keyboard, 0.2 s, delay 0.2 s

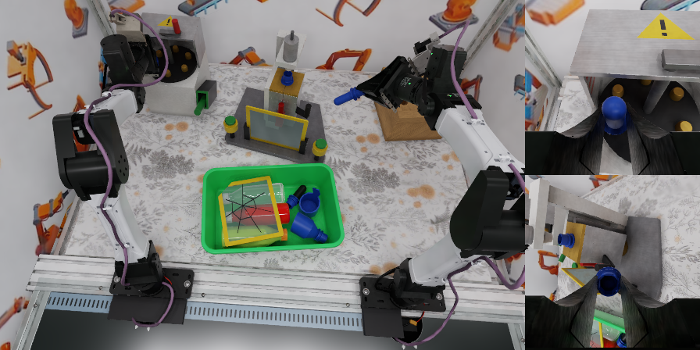R 266 608 578, -47 43 77, 67 74 0, 25. L -317 642 741, 3 15 99, 100 -1 -3, 22. Camera 850, 1 88 47, 100 -1 0

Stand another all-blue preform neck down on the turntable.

R> a24 s13 k1 j6 x12 L> x11
